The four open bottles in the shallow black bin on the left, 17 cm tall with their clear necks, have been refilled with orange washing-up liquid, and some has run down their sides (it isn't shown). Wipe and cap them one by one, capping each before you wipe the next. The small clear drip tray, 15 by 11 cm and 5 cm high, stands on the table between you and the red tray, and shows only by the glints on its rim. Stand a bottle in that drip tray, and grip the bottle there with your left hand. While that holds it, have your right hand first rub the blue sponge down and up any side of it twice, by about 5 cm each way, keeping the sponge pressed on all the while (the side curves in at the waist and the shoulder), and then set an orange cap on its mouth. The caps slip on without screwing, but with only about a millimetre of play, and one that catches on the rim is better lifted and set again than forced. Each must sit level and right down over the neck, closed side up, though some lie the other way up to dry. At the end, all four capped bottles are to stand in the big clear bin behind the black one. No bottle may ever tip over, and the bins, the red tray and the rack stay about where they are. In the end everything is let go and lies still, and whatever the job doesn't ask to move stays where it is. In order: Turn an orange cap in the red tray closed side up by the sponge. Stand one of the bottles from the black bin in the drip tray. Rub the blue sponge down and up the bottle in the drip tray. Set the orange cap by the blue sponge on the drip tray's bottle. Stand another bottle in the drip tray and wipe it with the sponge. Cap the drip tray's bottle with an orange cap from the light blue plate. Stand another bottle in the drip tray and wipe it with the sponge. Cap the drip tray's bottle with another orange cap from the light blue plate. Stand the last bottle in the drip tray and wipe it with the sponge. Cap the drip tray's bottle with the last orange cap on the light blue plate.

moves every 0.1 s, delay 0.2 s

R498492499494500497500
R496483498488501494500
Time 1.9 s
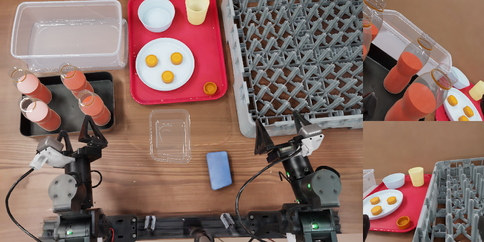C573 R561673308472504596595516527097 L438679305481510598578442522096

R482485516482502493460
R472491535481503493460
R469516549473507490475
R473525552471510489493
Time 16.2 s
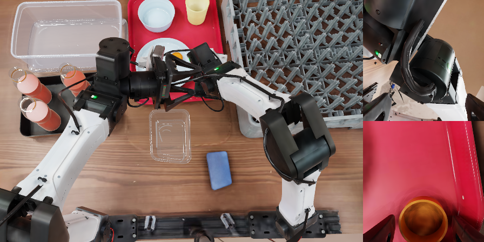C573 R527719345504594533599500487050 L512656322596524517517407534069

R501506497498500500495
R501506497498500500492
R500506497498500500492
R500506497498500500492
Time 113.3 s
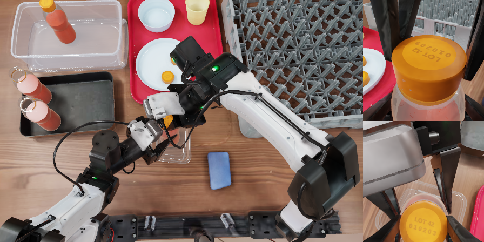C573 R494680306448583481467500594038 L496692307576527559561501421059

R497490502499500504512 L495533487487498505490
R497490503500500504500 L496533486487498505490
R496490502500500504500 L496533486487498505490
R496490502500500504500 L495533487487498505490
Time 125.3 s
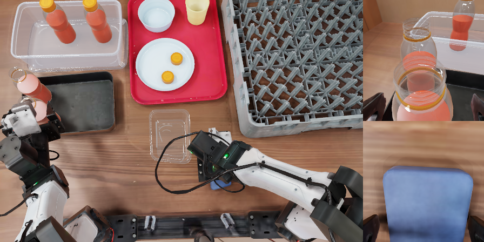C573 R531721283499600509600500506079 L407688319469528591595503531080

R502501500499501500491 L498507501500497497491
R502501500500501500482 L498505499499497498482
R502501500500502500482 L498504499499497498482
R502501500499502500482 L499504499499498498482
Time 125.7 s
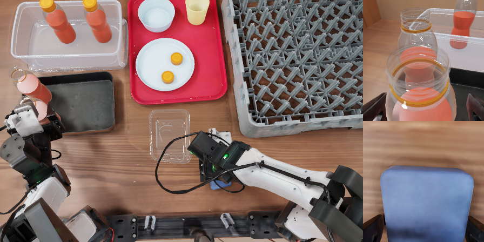C573 R531721283499600509600500506067 L406691320469528591595502532068

R502500500499501500482 L499504500499498497482
R502500500500501500482 L500504499499498497491
R502500500500501500482 L499504499499498498491
R502500500499501500491 L499504500499498498491
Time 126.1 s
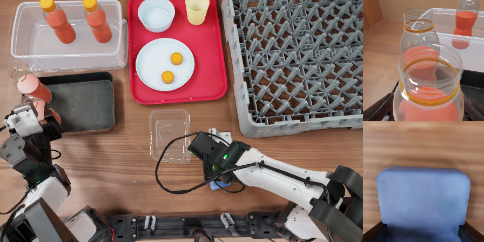C573 R531722283499600509600500506050 L406691320468528590594502533060

R502500500499501500491 L499504500499498498490
R497492504501501502491 L497474504503498500490
R492484508502501504490 L494444508507499503490
R492480508502501503490 L494422507508499504490
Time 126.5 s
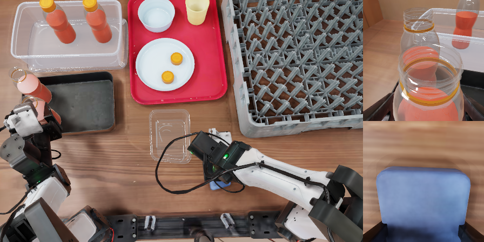C573 R531722283499600509600500506050 L406691319468529590594502533060

R491476509503501504490 L492400509512498506490
R492473508503502505490 L509396506513505508490
R493471507503501504490 L528405503512513509490
R493462507503501504490 L553441496508523506490
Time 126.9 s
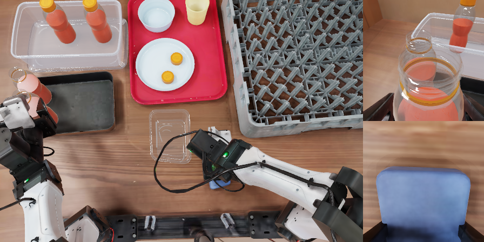C573 R530719284500600509600500506050 L407678319469532590595500532060

R493455507503501504490 L571468492506531504490
R493451511503500505490 L580479490505535503490
R493451515503499506490 L584482489506536503490
R496460526503508505490 L584485487505537502490
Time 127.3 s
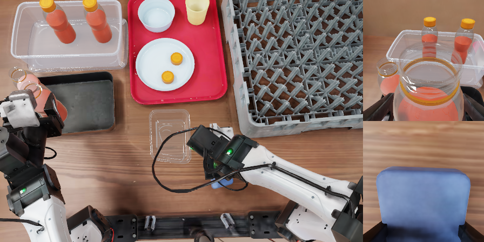C573 R531709284500600509600499506050 L423666317489530595599501511060

R499468534502516503490 L583486486505536502490
R501476542502521502490 L581481485506535502490
R503483546501523501490 L580476485507534501490
R500485546501524501490 L575474488507531500490
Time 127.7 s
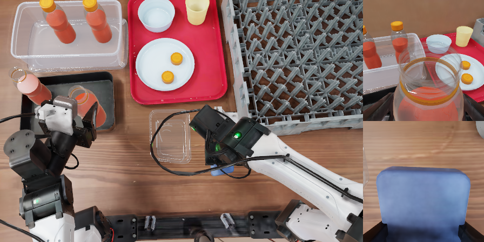C573 R530699290499599511600501499050 L447664314522529593597501476060

R497484546502524501490 L571472491507528499490
R491484544502524501490 L571474490508530499490
R488484543502525501490 L572478488507533499490
R482484541501525502490 L555503491504523498490
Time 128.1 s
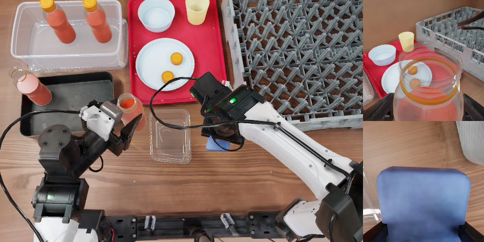C573 R530695306502599510596501473050 L478663309560527575578502437060

R477484539502525502490 L539527495501514498490
R471485536502525502490 L519546497499505498490
R468485533502525502490 L508562498495501500490
R474494521501523501490 L501552500497499500490
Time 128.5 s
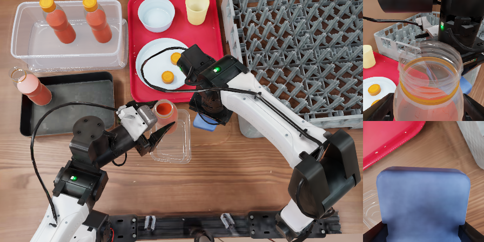C573 R523692318504600509588501452050 L495669307577524559560504420060

R480502508500521499490 L500540501
R487504498499516499490 L500526502499500499490
R491502498500512500490 L499518502
R495498500501508500490 L499511501498500499490
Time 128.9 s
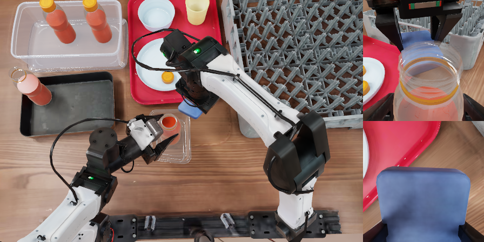C573 R516692324506600506575500434050 L496688306578526557558502419060

R496496500501505500490 L498510499497499500490
R496496501 L494526494490497504490
R496495501 L490543489484495507490
R497495501 L490541490485495507490
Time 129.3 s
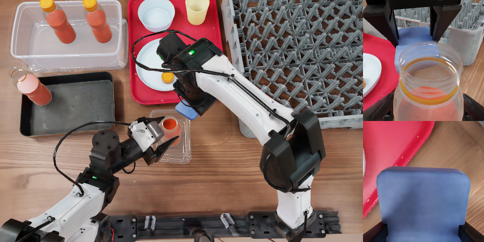C573 R515693324507600506570499428050 L497691306578526556558502418060

R497495500 L491537490486496506490
R497496500 L491536490487496506490
R497496500 L491536490487496506490
R497496500 L491536490487496506490
R497496500 L491536490487496506490
R497496500 L491536490487496506490
R497496501 L491536489487496506490
R498497501 L491536490487496506490
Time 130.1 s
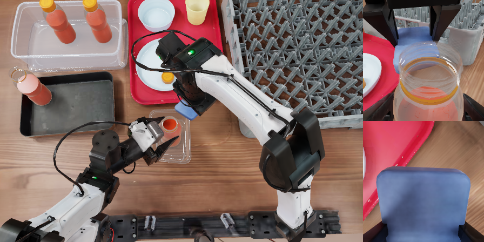C573 R514693324507600506569499428050 L497691306578526556558502418060

L491536490487496506490
L491536490487496506490
L491536489487496506490
R491495488496499504490 L491536490487496506490
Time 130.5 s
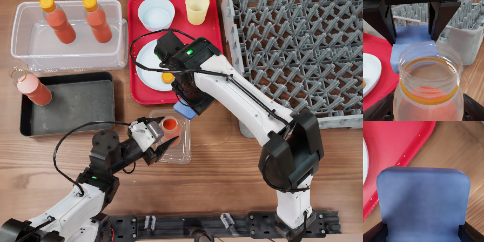C573 R514692324507600506569500428050 L497691306578526556558502418060

R481490475492498509490 L491536490487496506490
R475490472493498509490 L491536489487496506490
R473490473495499508490 L491536489487496506490
R483507480497500505490 L491536490487496506490
R488524481495500505490 L491535490487496506490
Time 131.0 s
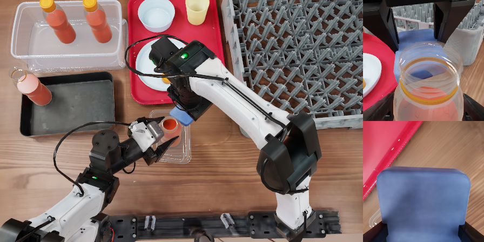C573 R511692319506600502570497429050 L497691306578526556558502418060

R489539477493499505490 L491536490486496506490
R490548473490498503490 L491536490487496506490
R491544472490498503490 L491535490487496506490
R490541472490497503490 L491536490486496506490
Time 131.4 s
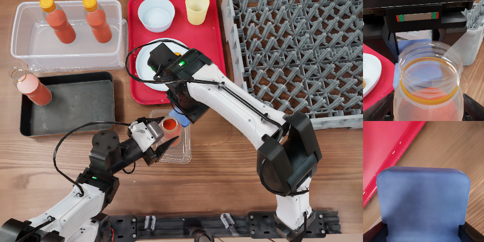C573 R510698320506600506568500427050 L497691306578526556558502418060

R491532473489497503490 L491536490486496506490
R492524473489497503490 L491535490487496506490
R491496481492497505490 L491535490487496506490
R490474486493496507490 L491536490487496506490
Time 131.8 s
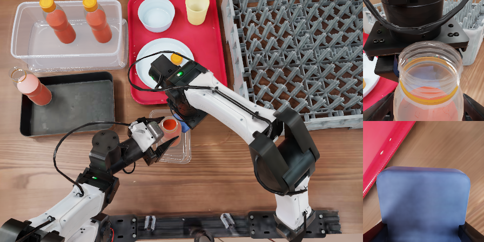C573 R510707319506600506568500427050 L497691306578526556558502418060

R489462488494496507490 L491536490487496506490
R487455491495496509490 L491536490486496506490
R483457490495496511490 L491536490486495506490
R482460488495496511490 L491535490486495506490
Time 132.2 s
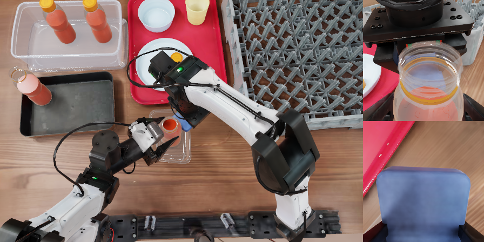C573 R512701319510599504568496426050 L497691305579526556558502418060

R483472487494496511490 L491536491486495506490
R484482487494496510490 L490536491486495506490
R488507485494496508490 L490536491486495506490
R492527484494496507490 L490536491486495506490
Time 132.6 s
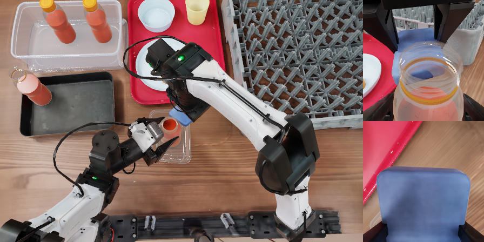C573 R511691319508600504568497427050 L497691305579526556558502418060

R493541480492497505490 L491536491486495506490
R494548475490498503490 L491536491486495506490
R492544473490498503490 L491536491486495506490
R491543471489498503490 L490535491486495506490
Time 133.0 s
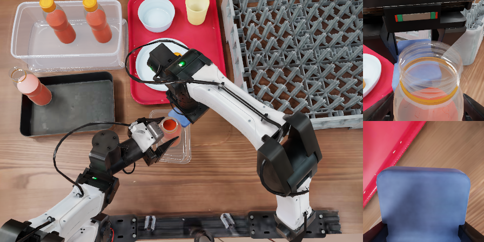C573 R510696320506600506569500427050 L497691305579526556558502418060

R491532473489498503490 L490536491486495506490
R491523474489497503490 L491535491486495506490
R491495481492497505490 L491536491486495506490
R490474487493496507490 L491535491486495506490
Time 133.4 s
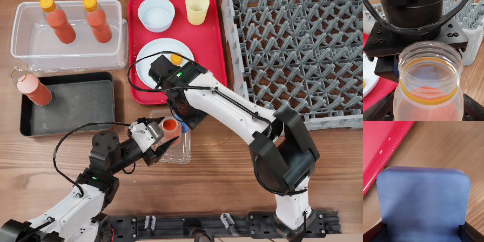C573 R510707319507600505568499427050 L497691305579526556558502418060

R489462489494496508490 L490535491487495506490
R487456491495496509490 L490535492487495506490
R484458490495496510490 L490536492486495506490
R483459489495496511490 L491536491486495506490
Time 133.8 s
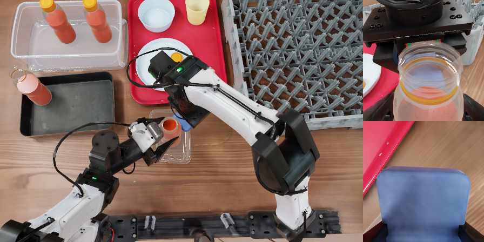C573 R512701319510599504568496426050 L497691305579526556558502418060

R483471488495496511490 L491536491486495506490
R484482488495496510490 L491536491486495506490
R497491500498497506490 L491536492486495506490
R509495513501497503490 L490536492487495506490
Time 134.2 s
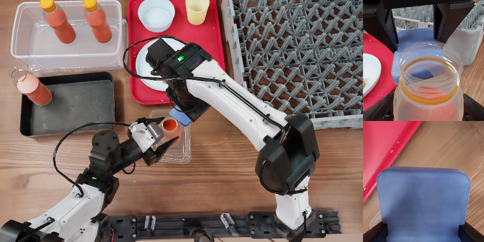C573 R511691319508600504568497427050 L497691305579526556558502418060

R524502508501492501490 L490536492487495506490
R538508501501487498490 L491536491486495506490
R538511473500476498490 L491536491486495506490
R529506452501466501490 L491536491486495506490
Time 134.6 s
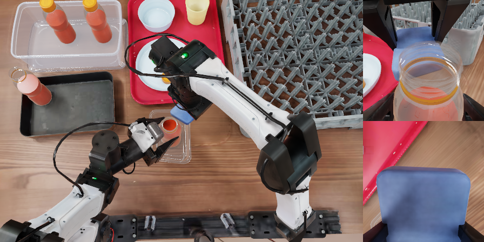C573 R513693320507600503571497430050 L497691305579526556558502418060

R524503441501461502490 L490535492486495506490
R522505439501458502490 L490535492487495506490
R520507448501463502490 L491535491487495506490
R517507457501467502490 L491535491486495506490
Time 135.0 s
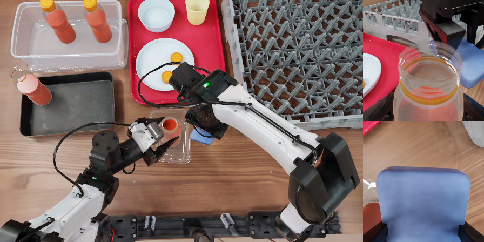C573 R523697306507600505588496454050 L497691305579526556558502418060

R509502472501476503490 L491536491486495506490
R504499481502483503490 L490535492486495506490
R501499490501490503490 L490536492486495506490
R501500493500494502490 L491535491487495506490
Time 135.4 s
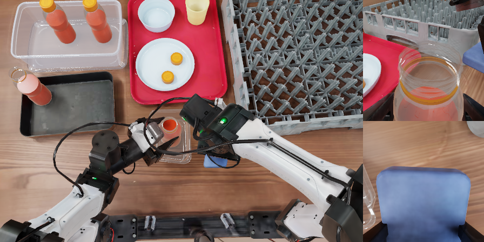C573 R528698294505600507598497480050 L497691305579526556558502418060

R502501496500496502490 L491535491486495506490
R502501496500497502490 L491536491486495506490
R502501495500497502490 L490535492487495506490
R502501495500498502490 L490536492487495506490
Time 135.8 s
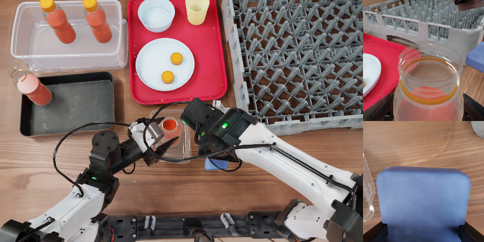C573 R528698293503600508599498487050 L497691305579526556558502418060

R502501496500498502490 L491536491486495506490
R501500496500498502490 L491536491486495506490
R501500496500498502490 L491536491486495506490
R501500496500498502490 L490535492486495506490
R501500496500498503490 L490535492487495506490
R501500496500498503490 L491535491487495506490
R501500496500498502490 L491536491486495506490
R501500496 L491536491486495506490
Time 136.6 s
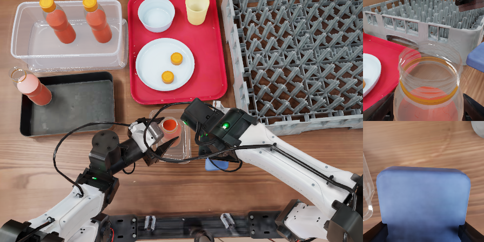C573 R528698292503600508599498487050 L497691305579526556558502418060

R501501497 L490536492486495506490
R501501497 L490536492486495506490
R501501496 L491535491486495506490
R501501497 L491535491486495506490
R500500497 L491535491487495506490
R500500497 L490535492487495506490
R500500497 L490536492486495506490
R500500497 L491536491486495506490
R500500497 L491535491486495506490
R500500497 L491536491486495506490
R500500497 L490535492487495506490
R500500497 L490536492487495506490
R499501498 L491536491486495506490
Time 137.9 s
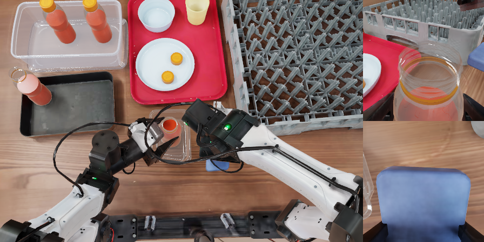C573 R528698292503600509599498488050 L497691305579526556558502418060

L491536491486495506490
L491535491486495506490
L490536492486495506490
L490535492487495506490
R504511488500493500490 L491535491487495506490
R508521476500486500490 L491536491486495506490
R511537472499485499490 L491536491486495506490
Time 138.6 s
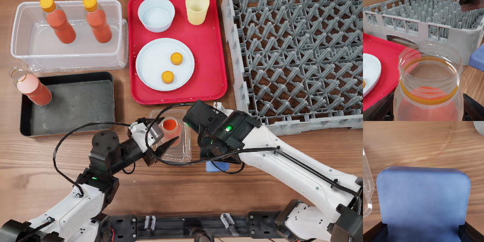C573 R528699291501600509599500490050 L497691305579526556558502418060

R510548477498487498490 L490536492486495506490
R508548486498492497490 L490535492487495506490
R507543491497497497490 L491535491487495506490
R505532495497499497490 L491536491486495506490
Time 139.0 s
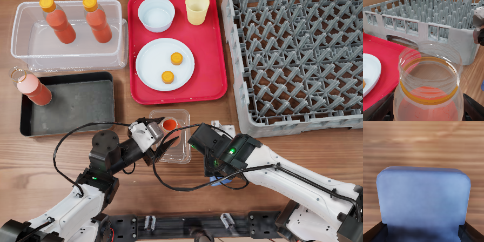C573 R530709285498599510600502502050 L497691305579526556558502418060

R506524495497500497490 L491536491486495506490
R504514497498500497529 L490536492486495506490
R504508498498501497529 L490536492486495506490
R503505498498501498517 L491535491487495506490
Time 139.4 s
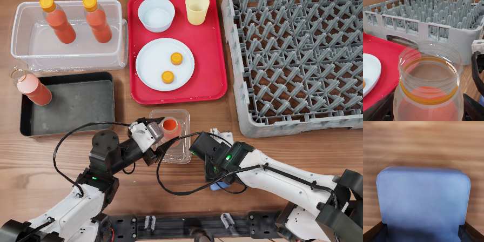C573 R531720283498600509600501506055 L497691305579526556558502418060

R502505499 L491535491486495506490
R502505499 L491536491486495506490
R503505499 L490535492487495506490
R499495503500500499500 L490536492486495506490
R494485508501500501500 L491535491486495506490
R495474510 L491535491486495506490
R494465512502501503500 L491535491487495506490
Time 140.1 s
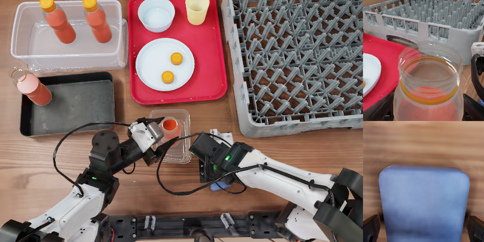C573 R531721282499600509600500506077 L497691305579526556558502418060

R494449512503502503500 L490535492487495506490
R496437513502502502500 L490536492486495506490
R493435532506502502500 L491536491486495506490
R492441550509501501500 L491535491486495506490
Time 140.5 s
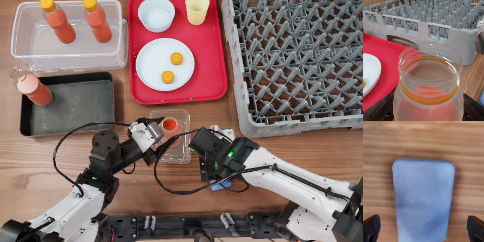C573 R531710282500600508600499507077 L497691305579526556558502418060

R489463569512499500500 L491535491486495506490
R487484580513497498500 L490535492487495506490
R485500584512496497500 L490535492487495506490
R484504583511495497500 L491536491486495506490
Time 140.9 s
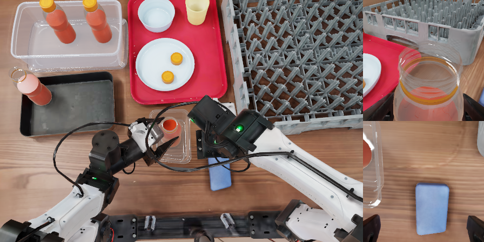C573 R528693294496599514600503506077 L497691305579526556558502418060

R478505580511495498491 L491536491486495506490
R472506577511495498491 L491535491486495506490
R462507572510494499489 L490535492487495506490
R456508568510494499493 L490535492487495506490
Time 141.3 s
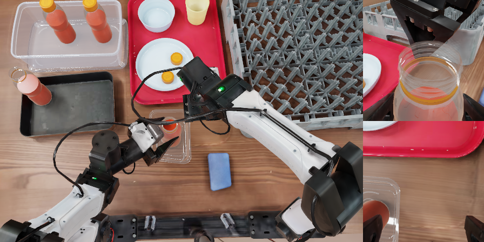C573 R517694323493596527599504511071 L497691305579526556558502418060

R453509566510495500500 L491536491486495506490
R452509565510496500500 L491536491486495506490
R461515553510497500500 L491535491486495506490
R470522541510497500500 L490535492487495506490
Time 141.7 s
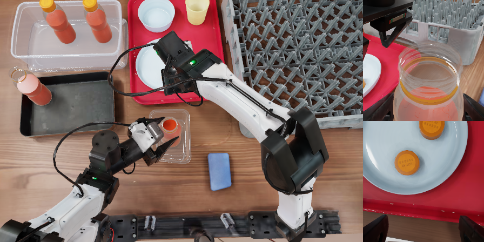C573 R501697344488593536598505518063 L497691305579526556558502418060

R487530520505498498500 L490535492487495506490
R499536507502499496500 L491536491486495506490
R505528502500500496500 L491536491486495506490
R508524498498501495500 L491535491486495506490
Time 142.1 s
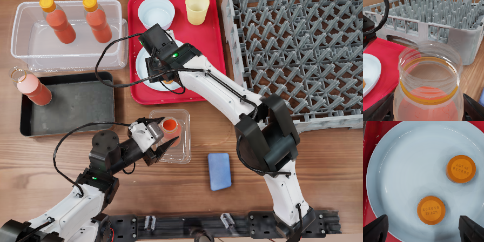C573 R491703355484588544597507523063 L497691305579526556558502418060

R506515501499501496500 L490536492486495506490
R505514502499501496500 L490535492487495506490
R505513502499501496500 L491535491487495506490
R505513502499502496500 L491536491486495506490
